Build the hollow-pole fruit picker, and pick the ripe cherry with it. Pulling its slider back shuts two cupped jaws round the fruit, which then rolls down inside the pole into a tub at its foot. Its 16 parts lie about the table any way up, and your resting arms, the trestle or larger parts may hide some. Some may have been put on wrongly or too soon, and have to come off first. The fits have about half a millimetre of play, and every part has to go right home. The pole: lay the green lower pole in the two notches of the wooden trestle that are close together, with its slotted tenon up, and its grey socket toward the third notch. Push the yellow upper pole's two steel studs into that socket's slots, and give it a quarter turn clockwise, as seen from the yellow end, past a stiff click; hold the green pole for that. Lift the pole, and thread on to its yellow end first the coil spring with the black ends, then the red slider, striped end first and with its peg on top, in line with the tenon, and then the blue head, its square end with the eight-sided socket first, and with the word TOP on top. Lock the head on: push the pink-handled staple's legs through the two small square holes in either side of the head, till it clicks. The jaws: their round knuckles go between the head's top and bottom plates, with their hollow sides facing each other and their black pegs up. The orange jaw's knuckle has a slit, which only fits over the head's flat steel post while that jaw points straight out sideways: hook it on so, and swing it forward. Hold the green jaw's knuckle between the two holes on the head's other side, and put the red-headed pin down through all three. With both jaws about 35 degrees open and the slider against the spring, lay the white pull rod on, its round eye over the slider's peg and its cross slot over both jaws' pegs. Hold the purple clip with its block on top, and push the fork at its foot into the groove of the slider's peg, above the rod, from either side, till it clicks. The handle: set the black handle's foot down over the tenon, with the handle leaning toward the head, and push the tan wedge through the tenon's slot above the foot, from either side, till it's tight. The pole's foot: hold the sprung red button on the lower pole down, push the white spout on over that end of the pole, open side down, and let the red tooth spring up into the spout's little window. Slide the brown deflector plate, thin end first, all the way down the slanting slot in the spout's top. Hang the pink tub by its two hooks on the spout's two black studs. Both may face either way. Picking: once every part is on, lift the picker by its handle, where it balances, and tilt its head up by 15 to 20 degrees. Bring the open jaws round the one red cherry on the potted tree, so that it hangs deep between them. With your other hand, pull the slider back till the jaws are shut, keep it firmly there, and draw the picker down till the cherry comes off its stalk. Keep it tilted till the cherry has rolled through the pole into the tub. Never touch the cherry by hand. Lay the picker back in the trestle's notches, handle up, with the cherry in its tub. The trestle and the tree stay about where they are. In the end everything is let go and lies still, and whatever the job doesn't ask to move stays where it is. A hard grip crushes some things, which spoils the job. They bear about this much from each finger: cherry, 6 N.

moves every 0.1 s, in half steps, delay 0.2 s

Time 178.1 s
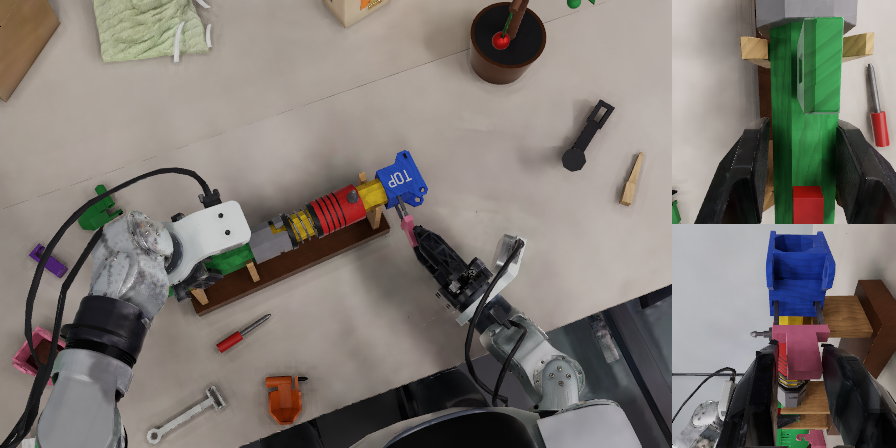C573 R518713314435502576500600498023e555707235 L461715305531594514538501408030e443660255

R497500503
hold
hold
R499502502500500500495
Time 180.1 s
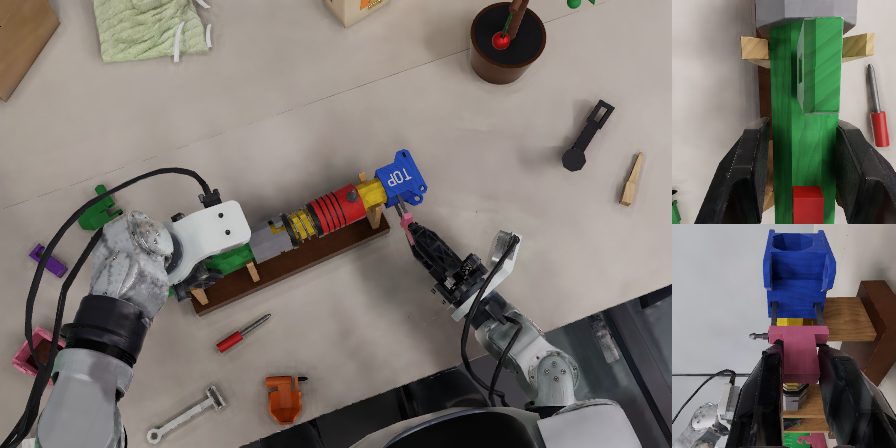C573 R517713315436501576499600498018e555708237 L461715305531594514539501408030e443660255

R500500500
hold
hold
hold
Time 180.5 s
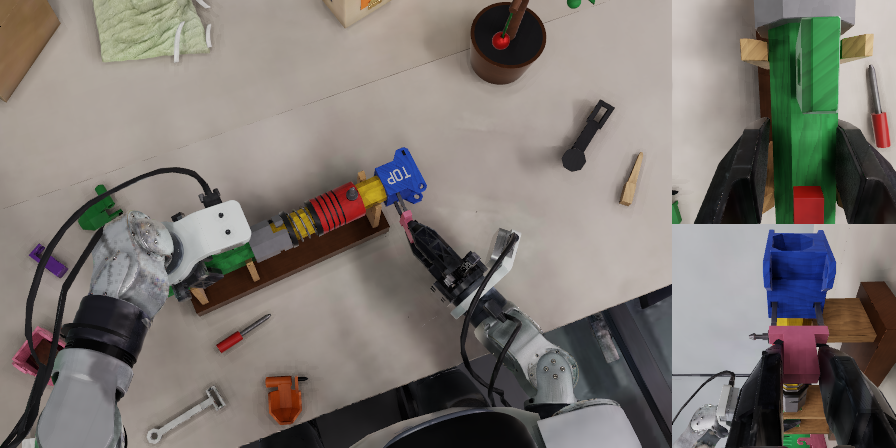C573 R517713316436501576499600498018e555708237 L462715306531594514538501408030e443660255

hold
L501506498
L503512499
L503516499
L501520498
L501520498
L501520498
L501522496
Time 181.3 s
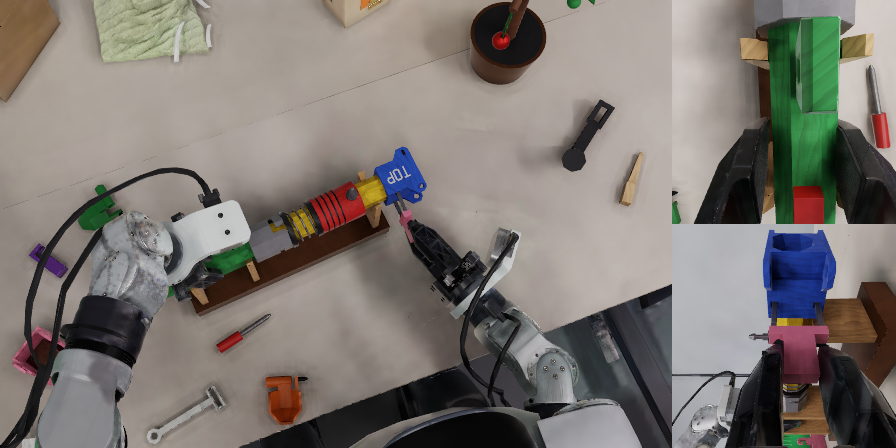C573 R517713316436501576499600498018e555708237 L462715306532594514538501408030e443660255

L501520496
L501520496
L501520496
L501520496
L501520496
L501520496
L501522496
L501522496
L501522496
L501520496
L501520496
L501520496
L501520496
L501520496
L501520496
L501520496
R500500500 L501520496
R499498502 L501520496
R499498504 L501520496
R498498506 L501520496
R498498506 L501522496
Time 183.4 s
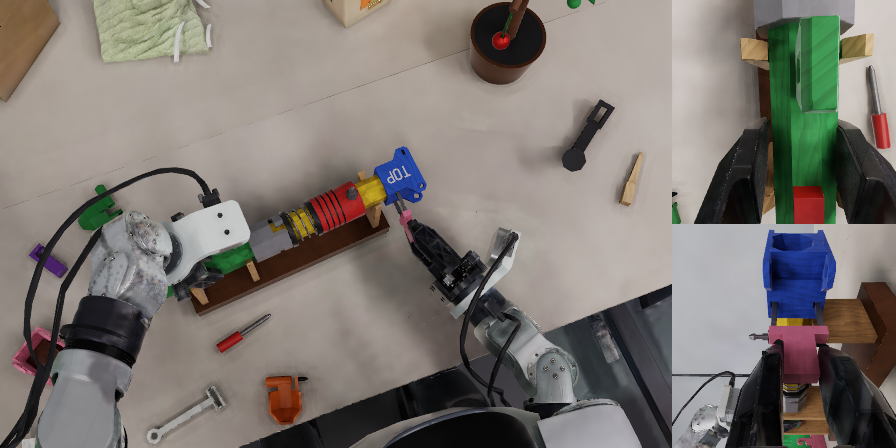C573 R517712316436501577499600498018e555708237 L462715306532594515538501408030e443660255

R498500506 L501522496
R498500508 L501522496
R498498508 L502522494
R498498508 L502522494
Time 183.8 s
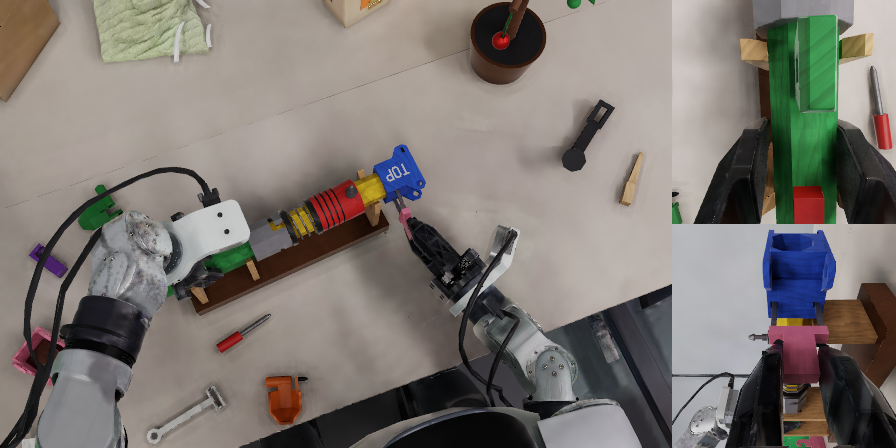C573 R516712317436501577499600498018e555708238 L461715306532594515539502408030e443660255

R496498505 L502522492
R500500500 L502522492
R500500500 L502522492
R501500498 L502522492
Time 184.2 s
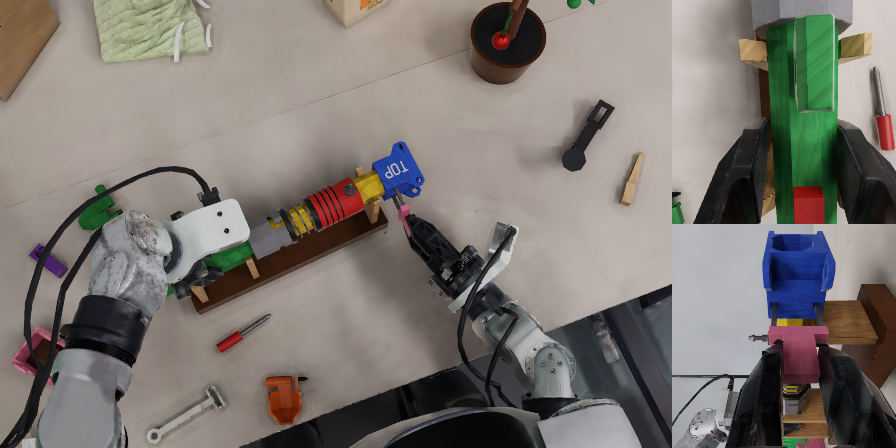C573 R516712318436501577500600498018e555708239 L461715306532594516539502408031e443660255

L502522492
R504498495 L502524492
R507498492500496500500 L502524492
R509498490 L502524492
R509496490499494502500 L502524492
R507496492 L502524492
R506496494 L502524492
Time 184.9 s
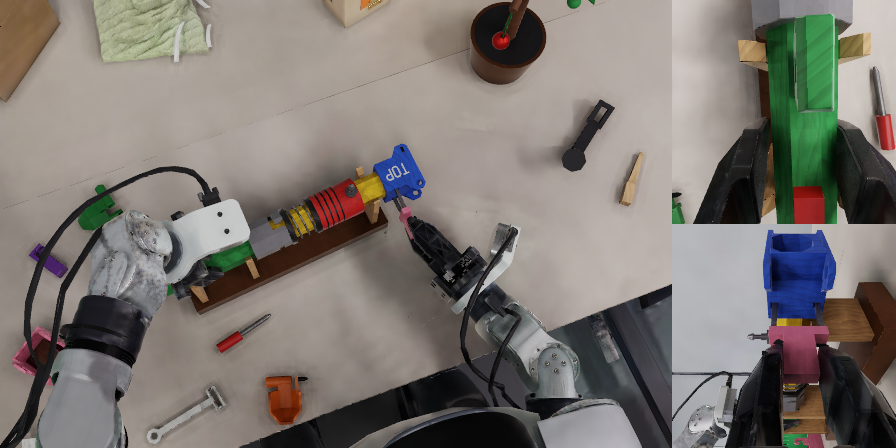C573 R517713317434502575500600498018e556708239 L461715306532594516538502408031e443660255

R505496497 L502524492
R505496497 L501524492
R505496497 L502524492
R503496497 L502524492
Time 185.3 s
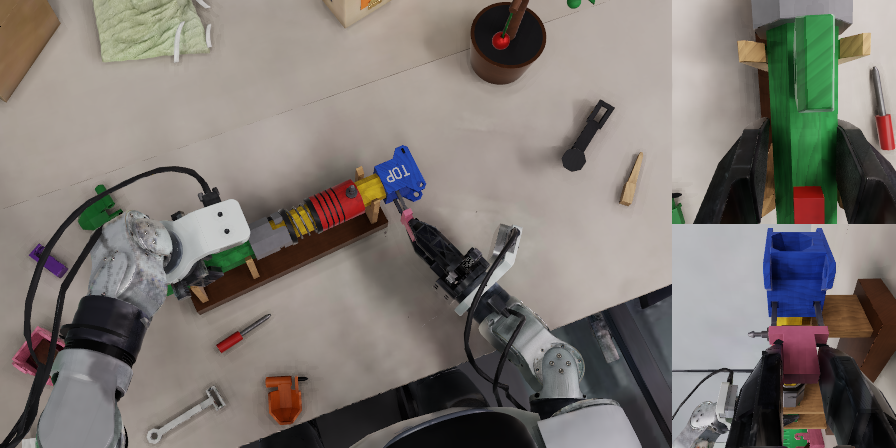C573 R517713316433502575500600497018e557708239 L461715306532593516538502408031e443660255

R503496499 L501524492
L502524492
L502524492
R501498503 L501524492
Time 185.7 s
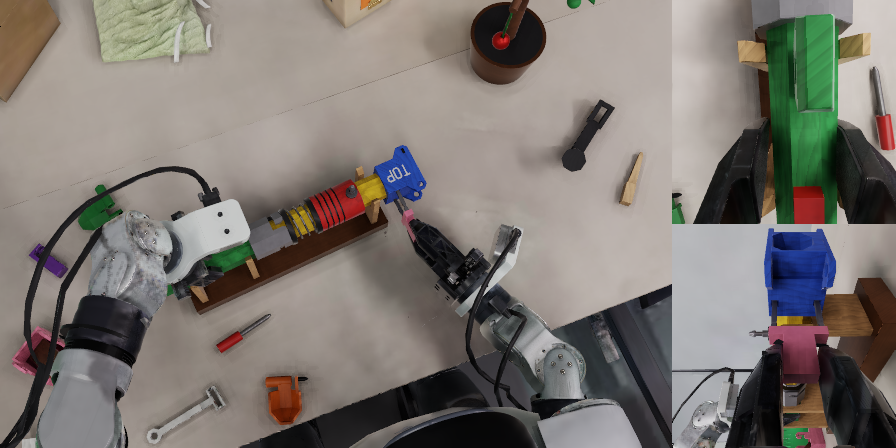C573 R517712316433502574500600497018e557708238 L461715306532593516538502408031e443660255

R499498504 L501522492
R498498506 L501522492
R498500508 L501522492
R498500508 L502522492
R498500508 L501524492
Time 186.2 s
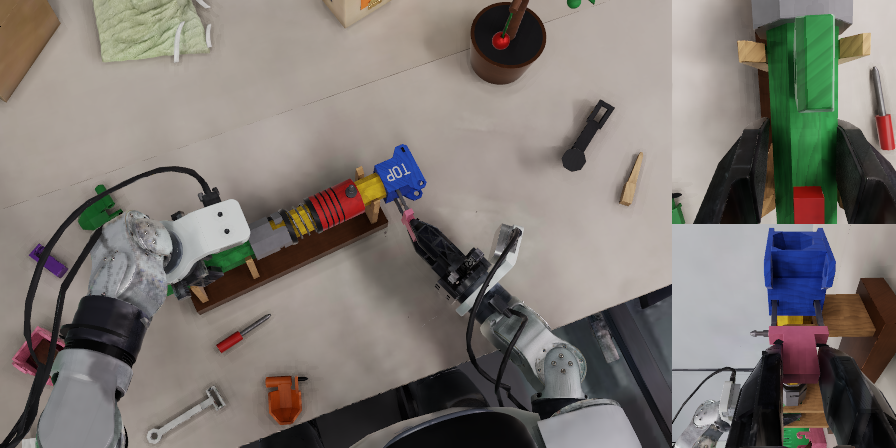C573 R517712316433501574499600498018e557708239 L461715306532593516538502408031e443660255

R499500508 L501524492
R502500507 L502524492
R501500504 L502524492
R499498504 L501524492
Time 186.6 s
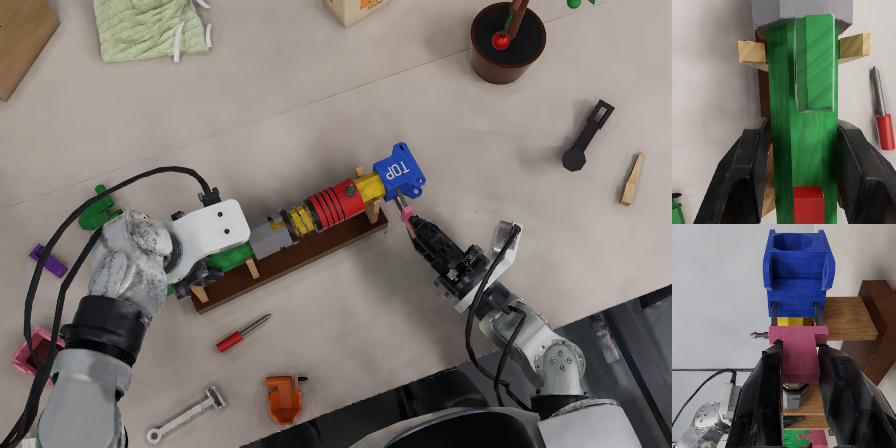C573 R517712317433501574499600498018e557708240 L461715306532593516538502408031e443660255

R497498503 L501524492
R495500503 L502524492
R495502503e485502501 L502524492
R497504501e485502501 L501524492
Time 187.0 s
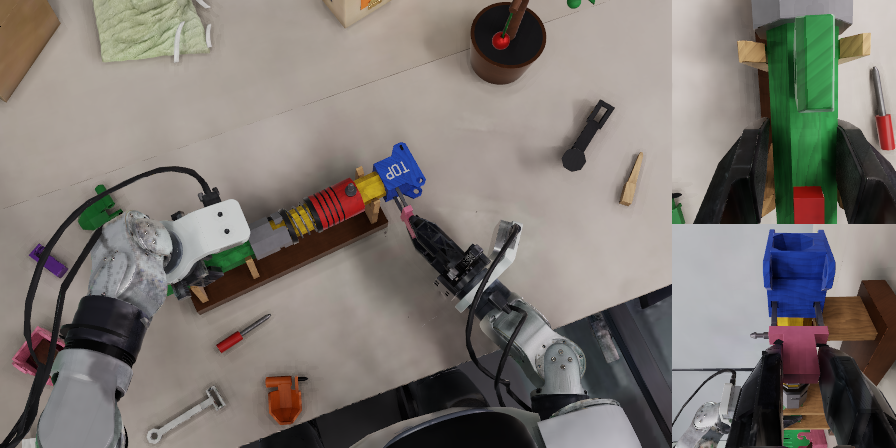C573 R517712317433502574499600497018e556708240 L461715306532593516538502408031e443660255

R499504502 L501524492
R501504504 L502524492
R501502504 L502524492
R501500504 L501524492
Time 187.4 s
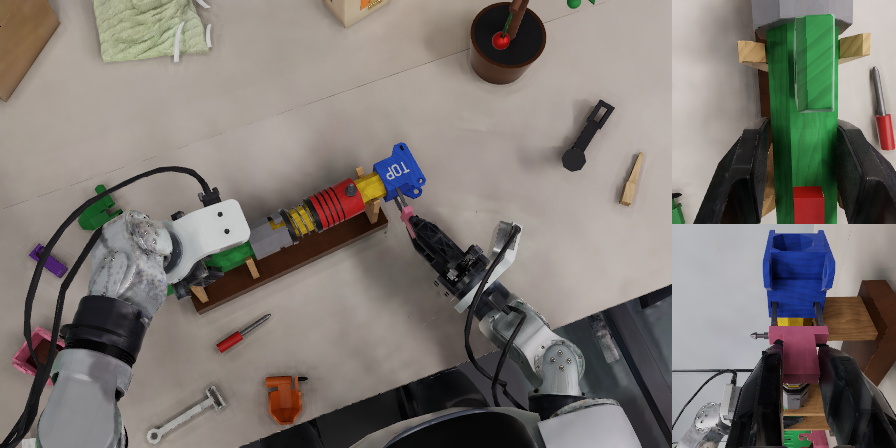C573 R517712317433501574499600497018e555709240 L461715306532593516538502408031e443660255

R499500504 L501524492
R497500503 L502524492
L502524492
L501524492
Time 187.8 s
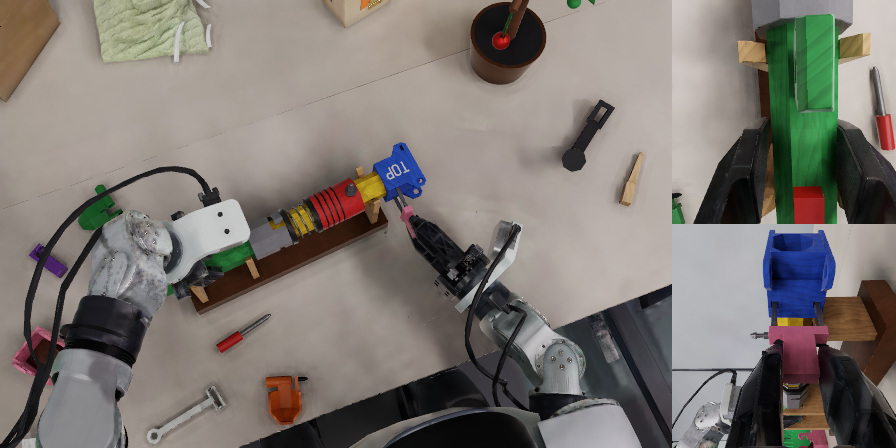C573 R517712317433501574499600497018e555709240 L461715306532593516538502408031e443660255

L501524492
L502524492
L502524492
L501524492
L501524492
L501524492
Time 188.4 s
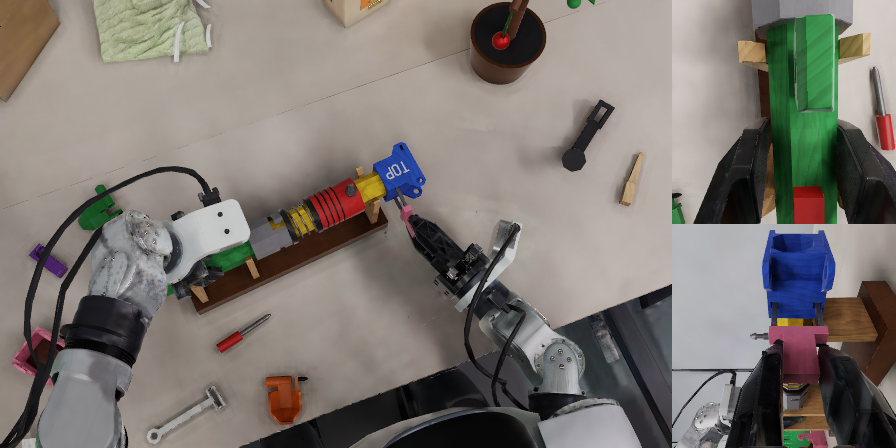C573 R517712317433501574499600497018e555709240 L461715306532593516538502408031e443660255

L502524492
L502524492
L501524492495498503531
L501524492495498503531
L498520493495498503525
L484502505503492503506
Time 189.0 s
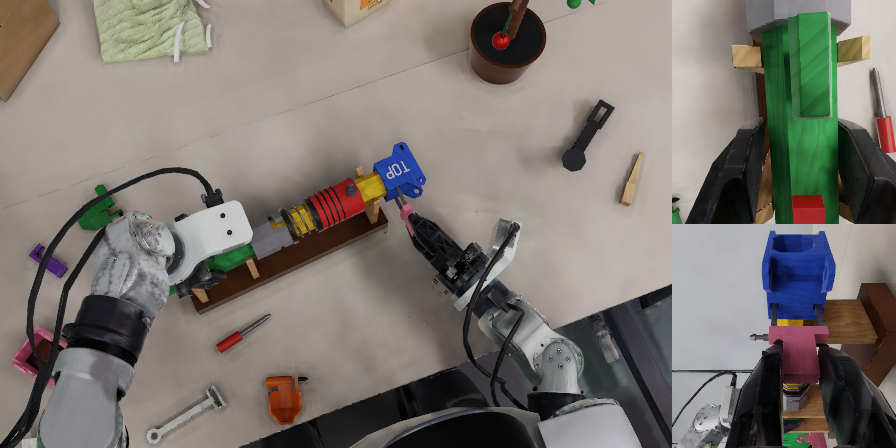C573 R517712318434502575500600497018e555709240 L465719304533594511534499406054e443661256

L484500505503492503500
L491500501
L496500501
L486460498
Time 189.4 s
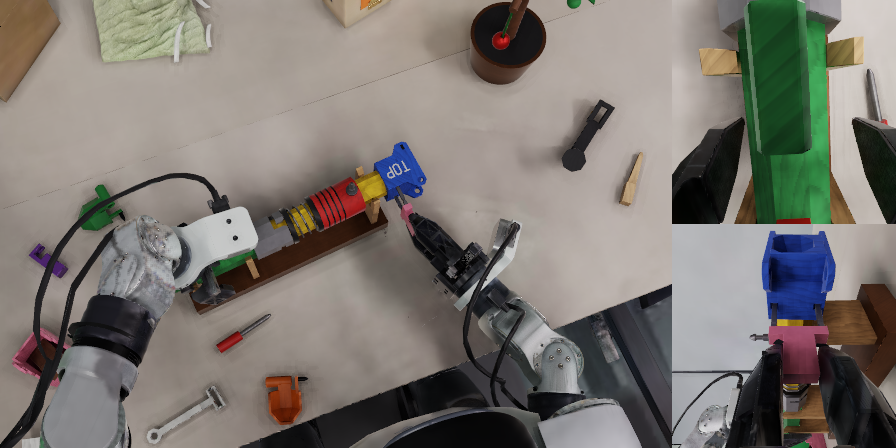C573 R517712318434502575500600497018e555709240 L463719305532594513537500407060e443661256

L473420491
L508426507
L550458522501500496500
L554486522
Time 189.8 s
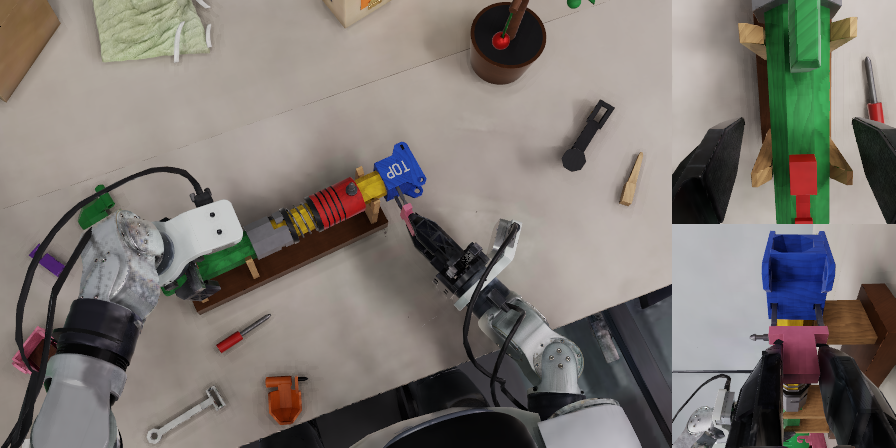C573 R517712318434502575499600497018e555709240 L459709305530594515539502408060e443658255

L555490526500496494500
L563492533500496494500
L570494537500496494500
L565494538501494496500
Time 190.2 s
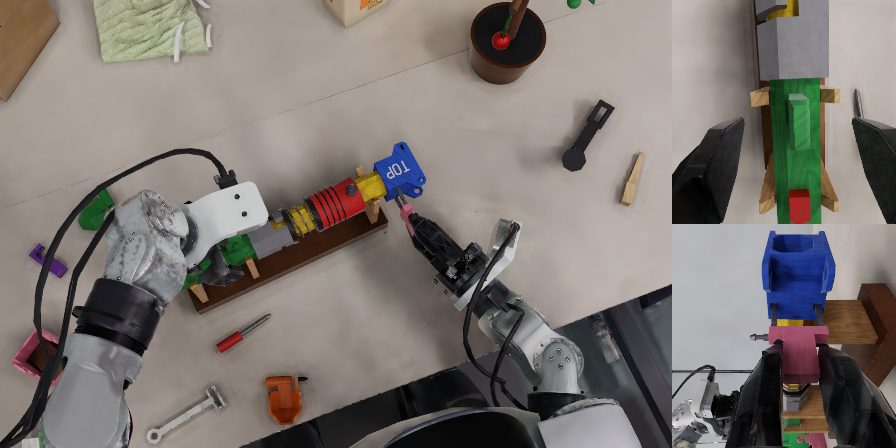C573 R517712318433502575499600497018e555709240 L471708310533594514538500407060e446657260

L565494538501494496500
L562492537501494496500
L539492528501494496500
L531492523501494496500e524510518
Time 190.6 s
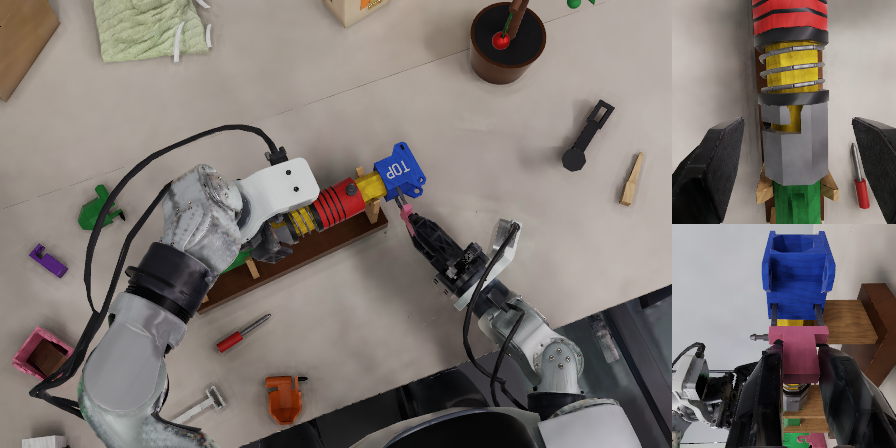C573 R517712318433502575499600497018e555709240 L483708316534593513539499408060e453658267

L529494520e522510518
L531496521
L522496518502496501500
L518494514
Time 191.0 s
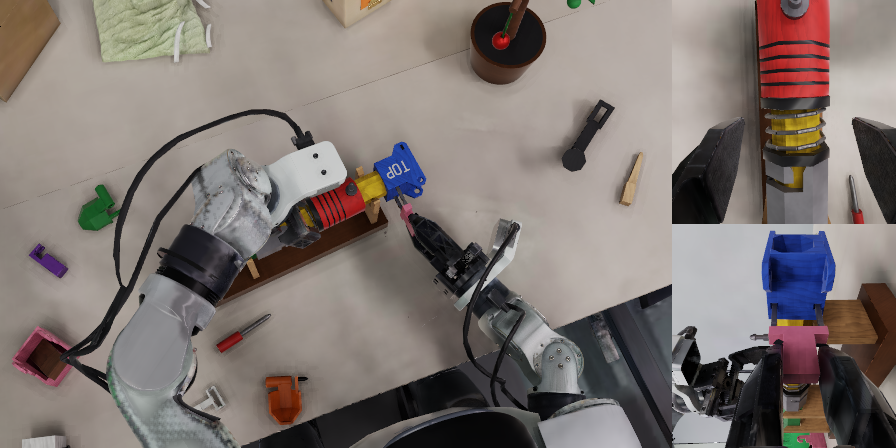C573 R517712318433502575499600497018e555709240 L489708319536592514541498409060e458659271

L515492513
L515494513503498499500
L515494513
L515494511
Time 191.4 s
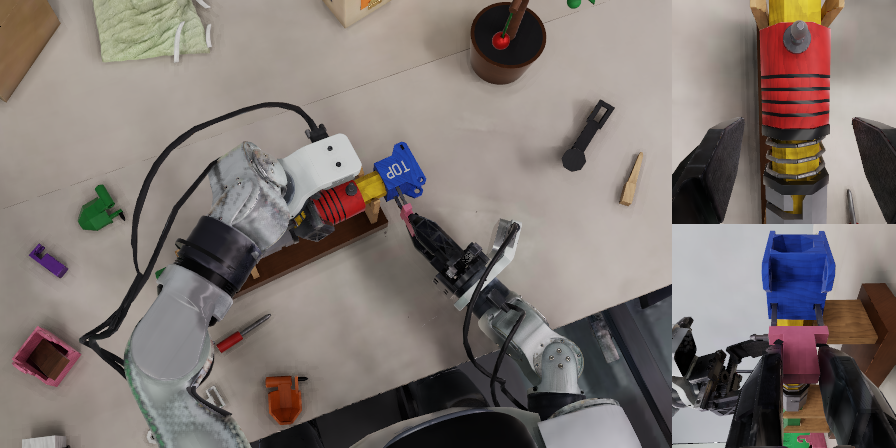C573 R517712318433502575499600497018e555709240 L493708320536592514542497409060e461660273

L513494511
L508494507
L503494505
L501494503
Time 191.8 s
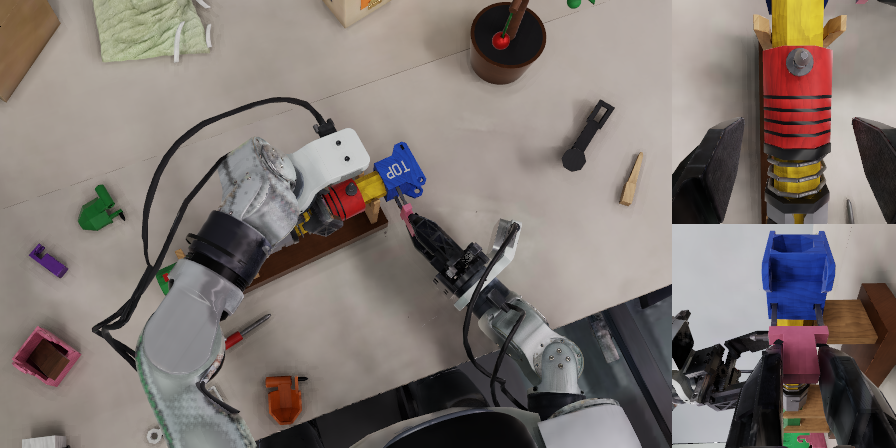C573 R517712318433502575499600497018e555709240 L495707322537592515543497410060e463660274

L501494503
L501496503
L501494503
L501496503
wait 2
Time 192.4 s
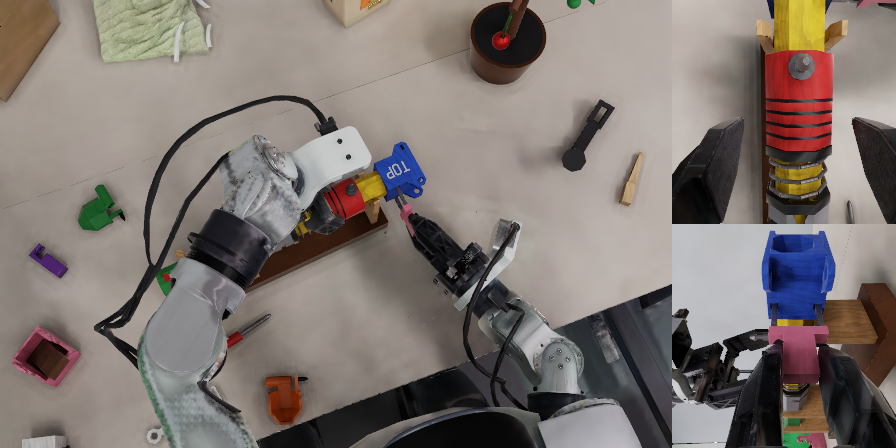C573 R517712318433502575499600497018e555709240 L495707322537592515543498410060e464660274

hold
L509512505501500498500
L515520507503500497500
L516524509504500495500
L512522508
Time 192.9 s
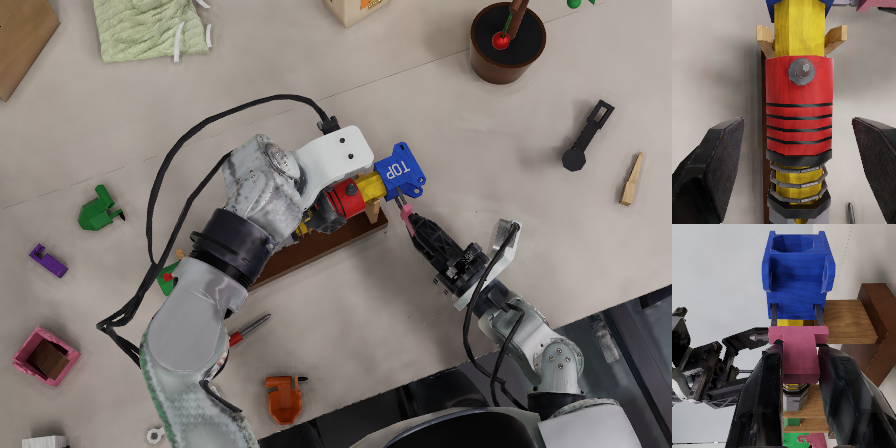C573 R517712318433502575499600497018e555709240 L496708323537591516542498409060e464660274

L511516506503500497500
L505516504
L506516502
L506518502
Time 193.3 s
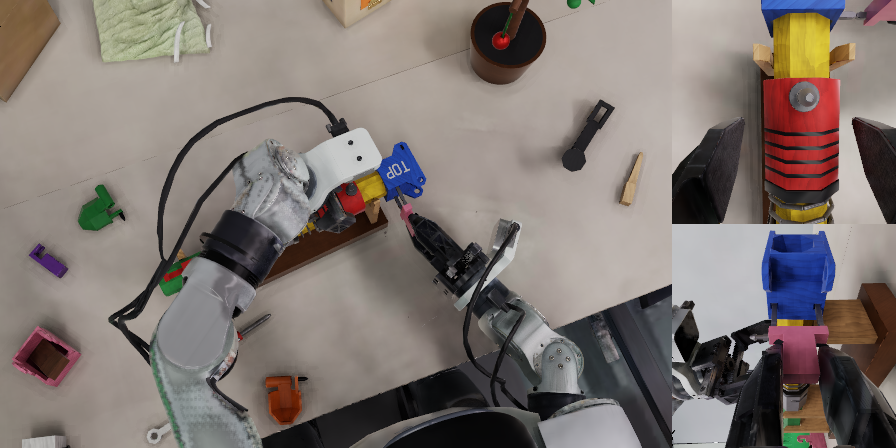C573 R517712318433502575499600497018e555709240 L498711324539590518543499410060e466663275

L508518502
L501516503
L500510500
L498508499
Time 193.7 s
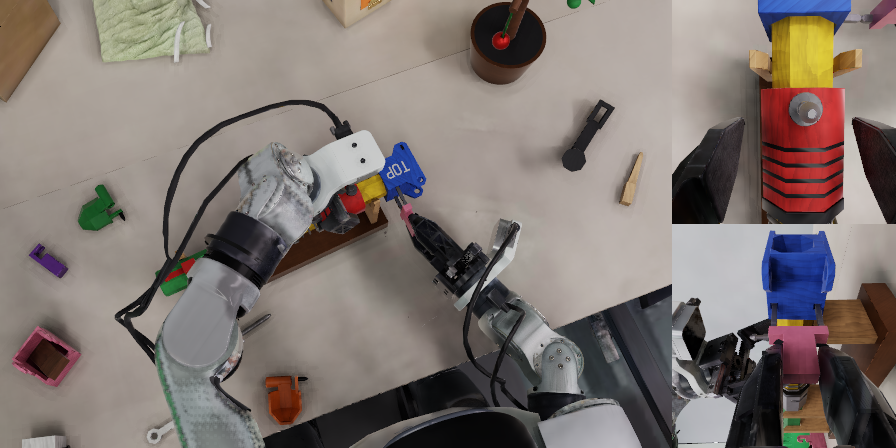C573 R517712318433502575499600497018e555709240 L500713324539590518542500409060e466664275

L499506497
L499506497
L499506497
L499504497
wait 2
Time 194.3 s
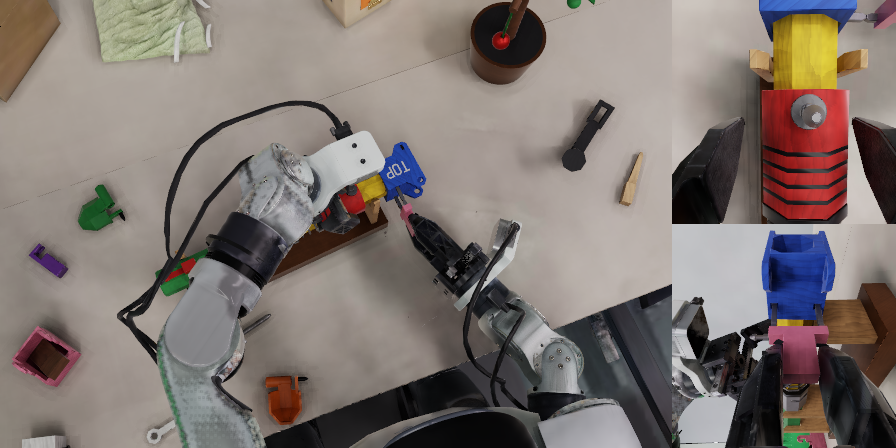C573 R517712318433502575499600497018e555709240 L500714324539590518542499409060e466665275

L500502500498500499460
L500502500498500499460
L500500500500500500460
L500500500500500500461
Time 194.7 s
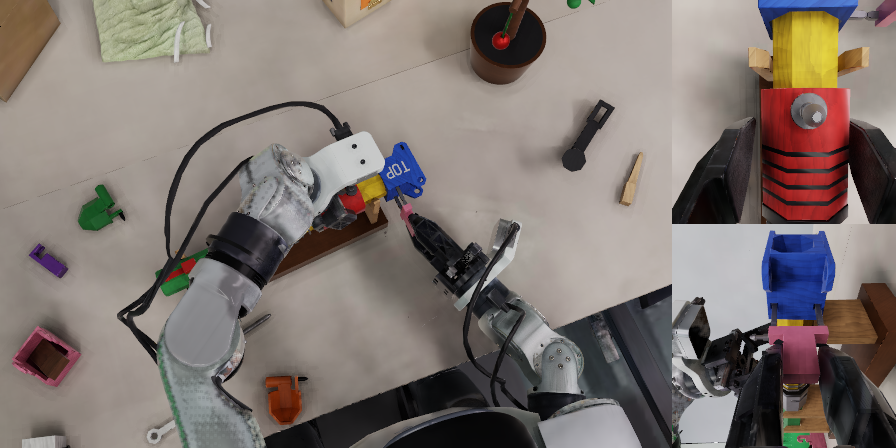C573 R517712318433502575499600497018e555709240 L500714324539590517542499409041e466665275

L500500500500500500461
L497500501500500500460
hold
hold
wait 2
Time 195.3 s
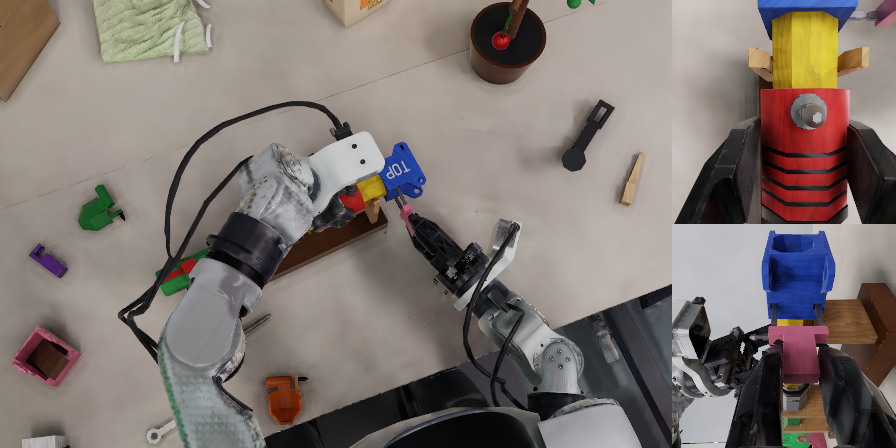C573 R517712318433502575499600497018e555709240 L499714324539590517542499409041e467665275

L499506497497500501490
L496514492496498501490
L496514492
L497518489493500502490
L497522484491498501490
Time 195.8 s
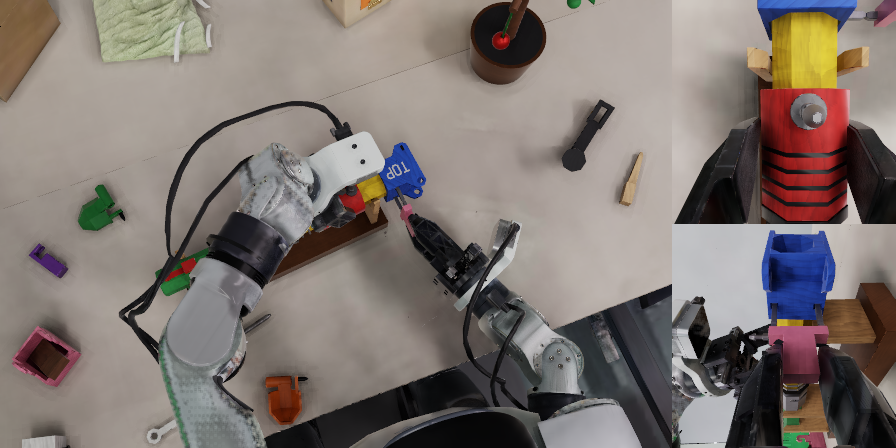C573 R517712318433502575500600497018e555709240 L500714324540590517542499409041e467665275

L498526480489498501490
L500526481489500501490
L500530479487500500490
L502532475487500500490
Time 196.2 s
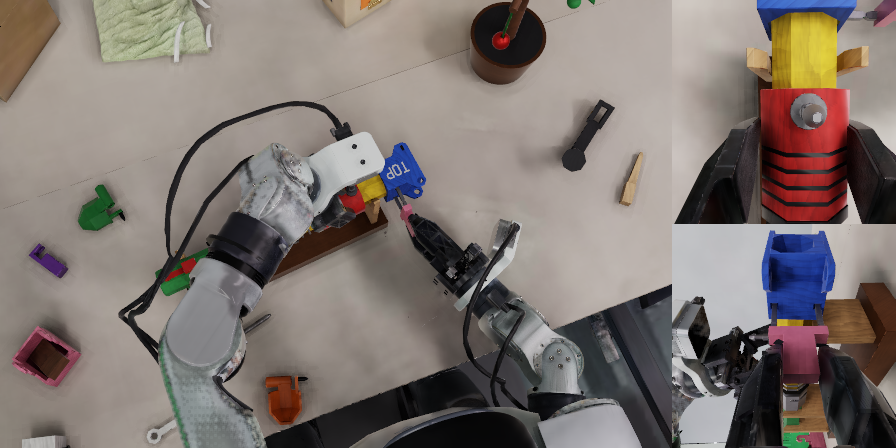C573 R517712318433502575500600497018e555709240 L500714324540590517542499409041e467665275

L505536472485500499490
L507538471485500499490
L503536472485500501490
L500536473485500501490
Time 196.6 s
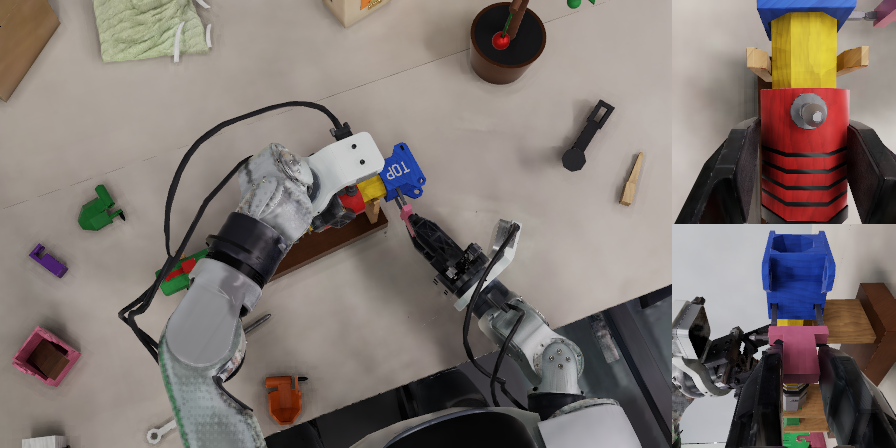C573 R517712318433502575500600497018e555709240 L500714324540590517542499409041e467665275

L500536473485500501490
L502536473485500501490
L502536473485500501490
L502536473485500501490
L502536473485500501490
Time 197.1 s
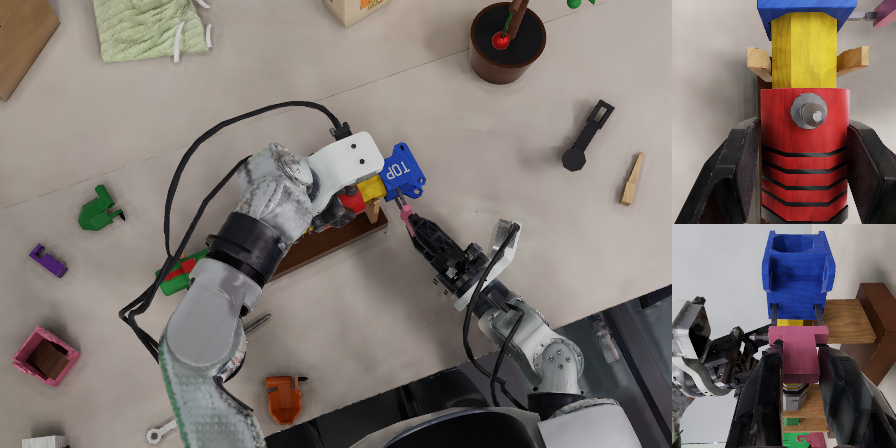C573 R517712318433502575500600497018e555709240 L500714324540590516542498409041e467665275

L502536473487500502490
R499500502500498500500 L503536472487500502490
R499500504498496499500 L506536468487500502490
R499500504 L506536468485500499490
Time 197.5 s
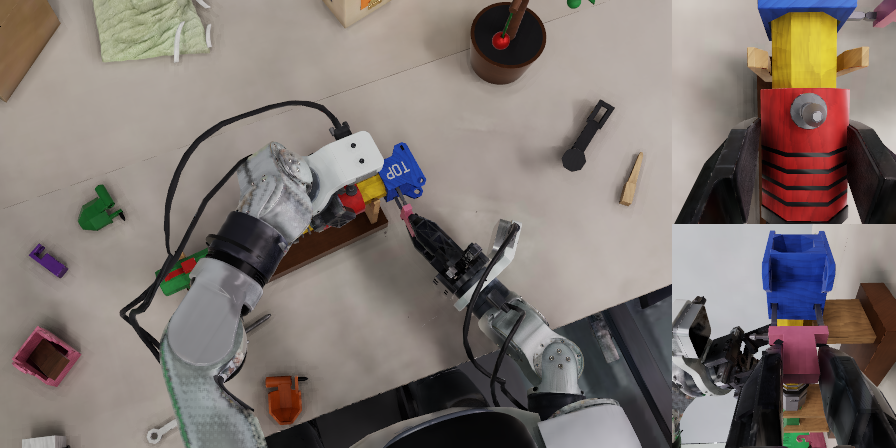C573 R517712318433502575500600497018e555709240 L500714324540590516542498409041e467665275

R498500506 L509536467485500499490
R498500508 L509536467485500499490
R495500509 L509536465484500499490
R495500509 L509536465484500499490
